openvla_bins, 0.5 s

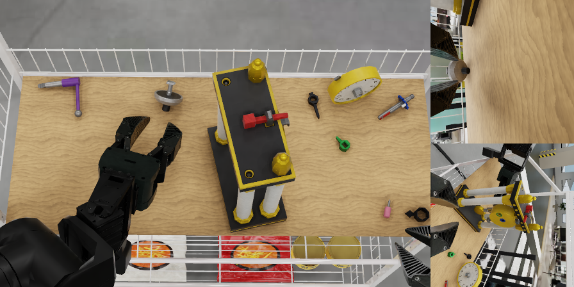R 242 124 850, -71 -45 54, 65 -71 26, 20. L -90 -29 1051, 22 -57 79, -96 -25 9, 29. Camera 1025, 0 -35 -94

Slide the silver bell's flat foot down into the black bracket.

128 128 128 128 128 128 54 131 120 138 128 128 134 80
